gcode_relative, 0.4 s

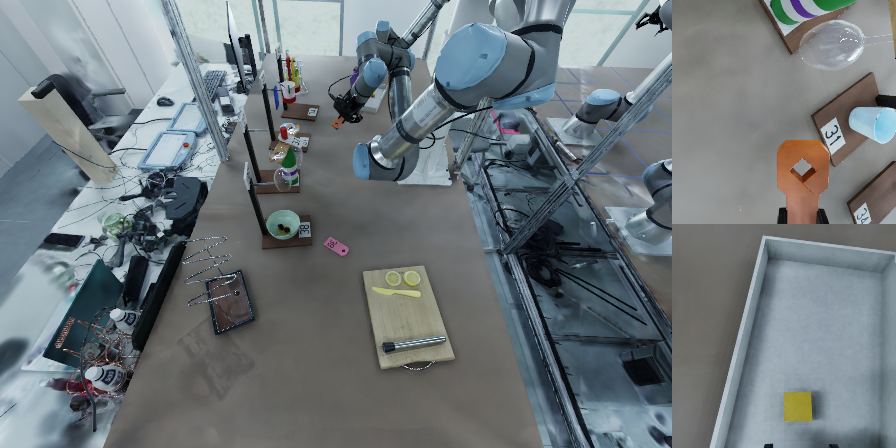R 208 -678 68, 5 34 -94, 99 -13 0, 39. L 401 16 274, 33 -40 -85, 74 -44 50, 22. Camera 403 1107 996, 1 -59 -80, -100 -4 2

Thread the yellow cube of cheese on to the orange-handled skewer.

T1 G91 G1 X2.1 Y15.1 Z-13.3 A0.0 B0.0 C0.0 S38.5
T2 G91 G1 X0.0 Y0.0 Z0.0 A0.0 B0.0 C0.0 S0.1
